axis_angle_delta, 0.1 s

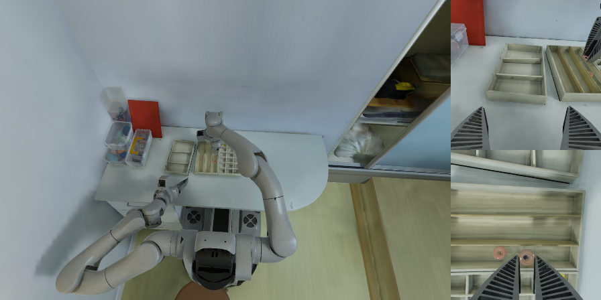R 583 59 48, 9 0 -100, 100 4 9, 21. L 374 258 68, 78 -4 -63, 0 -100 7, 119. Camera -165 -32 1220, 55 2 -84, 6 -100 1

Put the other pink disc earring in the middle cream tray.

right position: -0.1 0.0 -1.5; rotation: 0.46 0.71 -0.53 0.2; gripper: 1.8
